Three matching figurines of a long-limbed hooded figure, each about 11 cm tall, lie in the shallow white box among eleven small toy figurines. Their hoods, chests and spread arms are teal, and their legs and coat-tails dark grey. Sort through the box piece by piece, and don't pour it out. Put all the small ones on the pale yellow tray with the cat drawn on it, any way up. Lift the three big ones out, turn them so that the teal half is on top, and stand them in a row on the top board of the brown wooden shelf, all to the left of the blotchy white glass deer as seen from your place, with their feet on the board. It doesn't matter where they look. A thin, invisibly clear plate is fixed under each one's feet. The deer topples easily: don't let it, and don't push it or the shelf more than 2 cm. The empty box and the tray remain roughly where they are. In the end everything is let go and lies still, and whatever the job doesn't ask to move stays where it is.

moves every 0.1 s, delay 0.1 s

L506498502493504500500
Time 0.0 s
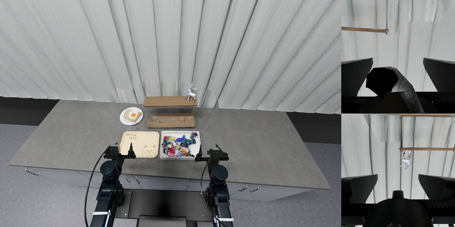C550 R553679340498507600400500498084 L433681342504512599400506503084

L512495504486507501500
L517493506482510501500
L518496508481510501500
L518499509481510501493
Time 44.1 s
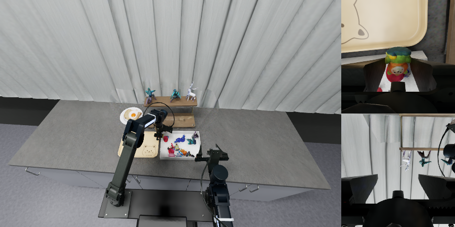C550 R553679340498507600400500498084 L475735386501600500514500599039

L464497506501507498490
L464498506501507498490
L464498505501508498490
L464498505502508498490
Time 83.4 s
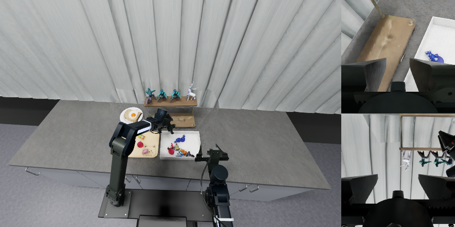C550 R553679340498507600400500498084 L508709395555571545540524412040

L514525476486506503500
L514524473486506504500
L513525471485506504500
L512522473486506504500
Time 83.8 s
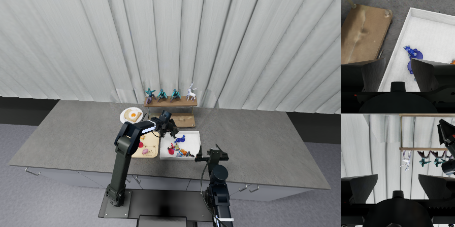C550 R553679340498507600400500498084 L514718386555579527532510406042

L510522471485506504505
L510522468484506505505
L508520470486505504500
L507519469486505504500
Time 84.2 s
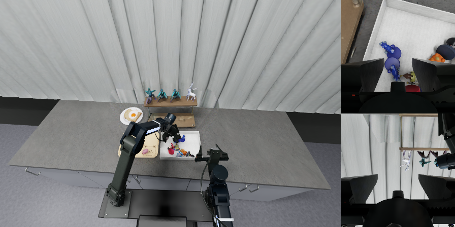C550 R553679340498507600400500498084 L518725375552585508524495403046

L506516472486504504500
L505515473487504504500
L503512478490503504500
L501509482491502504500
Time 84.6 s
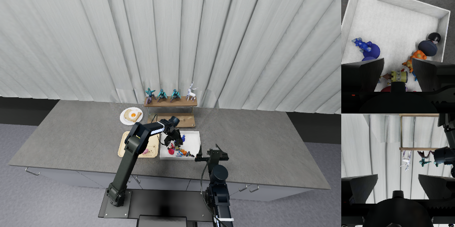C550 R553679340498507600400500498084 L521730367549587494519483403046

L501507484492502503500
L501507484493501503500
L500507486494501503500
L500506488494501502500
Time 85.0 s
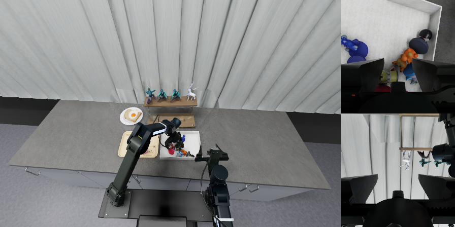C550 R553679340498507600400500498084 L522731363547587488517477404046

L500506489494501502500
L500506489494501502500
L500505488494501502500
L499504490495501502500
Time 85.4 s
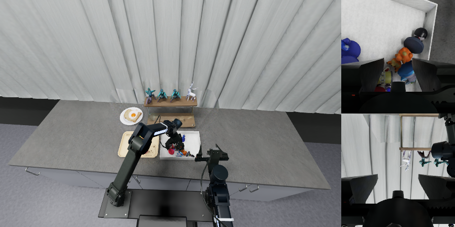C550 R553679340498507600400500498084 L522733360546587483516473405046

L499503493497500502500
L499502495
L498503496
L498503497
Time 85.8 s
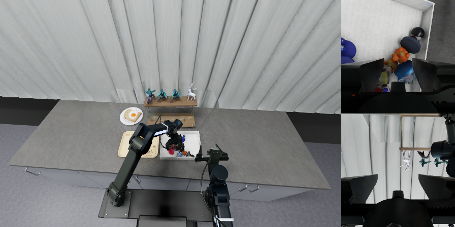C550 R553679340498507600400500498084 L522733359546587482516472405046

L498502497
L498502497
L498502498
L499502499
hold
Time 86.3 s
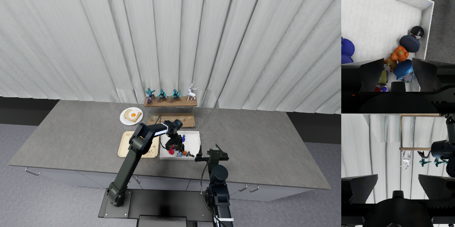C550 R553679340498507600400500498084 L522733359545587481516471406046

hold
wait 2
L505508498503505501510
L509517496507511502510
L511520495506509502506
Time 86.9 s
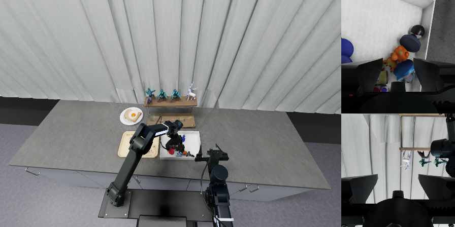C550 R553679340498507600400500498084 L523737358542589481512473404055

L510518497503504500500
L507513501
L506509502
L505504501501500499460
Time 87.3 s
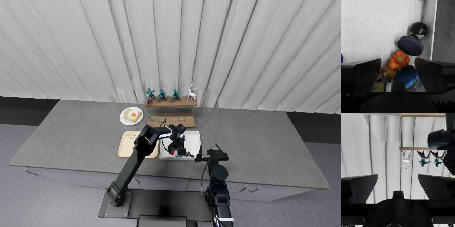C550 R553679340498507600400500498084 L526743356540589481509475404056

L503500501501500499460
L502499502501500499460
L500500501501500500464
L499500501501500500464
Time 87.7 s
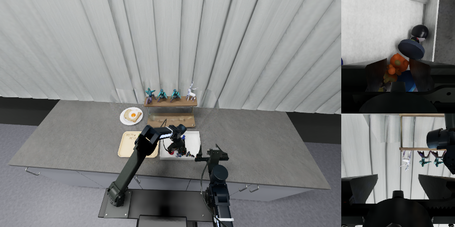C550 R553679340498507600400500498084 L527743356541589481508476403036

L499500501501500500464
L500492501
L499484501
L498476500
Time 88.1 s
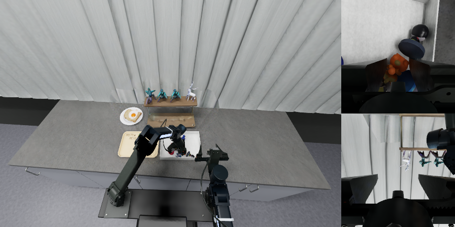C550 R553679340498507600400500498084 L526741356540590481509476403036

L498472501
L492468501
L487464501
L491475500500501500480
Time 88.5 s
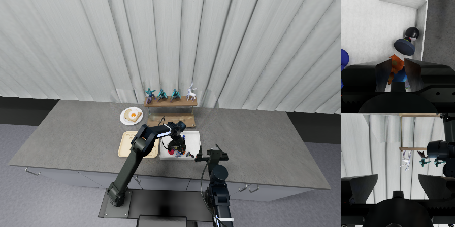C550 R553679340498507600400500498084 L524730356541590482509477403001

L497489500
L500498498
L500500500500500500500
L500500500
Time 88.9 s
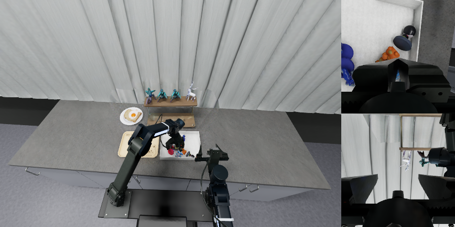C550 R553679340498507600400500498084 L522728357540590482509476403000

hold
hold
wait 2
L499502503501494502522
L497505505501488504522
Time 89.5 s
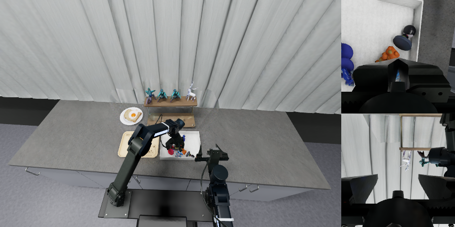C550 R553679340498507600400500498084 L522728356540590482511476404006

L497505507501486505538
L498503507501486505526
L498502506501488504514
L498502505501489504525
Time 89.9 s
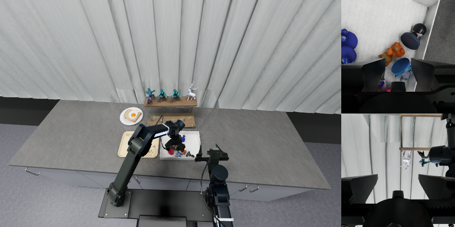C550 R553679340498507600400500498084 L521731358535593489529478407044

L498503506501488504523
L498503505501489503513
L499501503501493502500
L500498502500497500500
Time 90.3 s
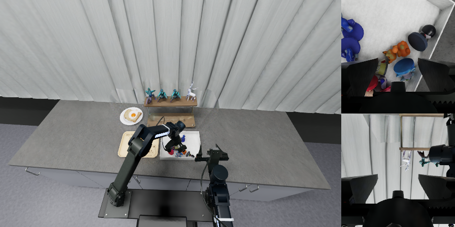C550 R553679340498507600400500498084 L519733360532595494541481411066

L501497501
L501497501
L501497501
L501497500
L501497500
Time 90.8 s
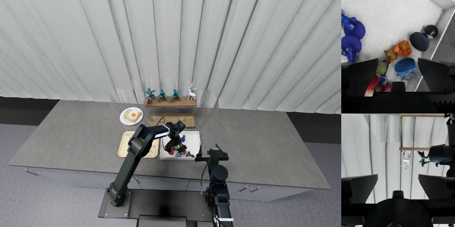C550 R553679340498507600400500498084 L519733360532595495541481411066

L501498500
hold
hold
L504510500
L508521499501501500500
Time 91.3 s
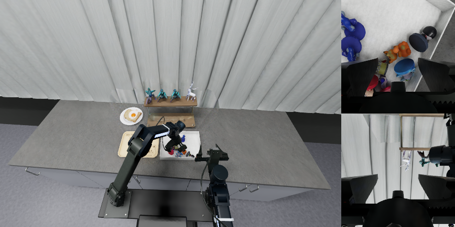C550 R553679340498507600400500498084 L520733360533594495541481411066

L509525498
L508523497
L505516499
L503513500
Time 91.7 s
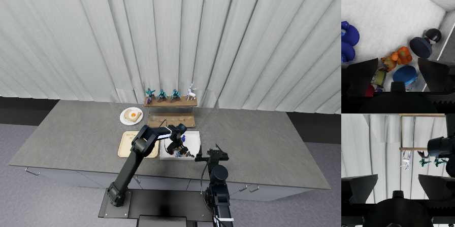C550 R553679340498507600400500498084 L523740359533594495540481411066

L502507501501501501460
L501505501501501501460
L500503500501500501460
L497505498500500502463
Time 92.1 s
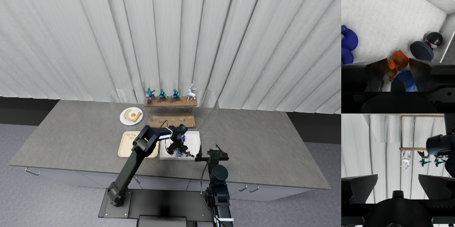C550 R553679340498507600400500498084 L525741360535594496540481410033

L496506498500500503467
L496506498500500503468
L496505498500500503468
L496497498
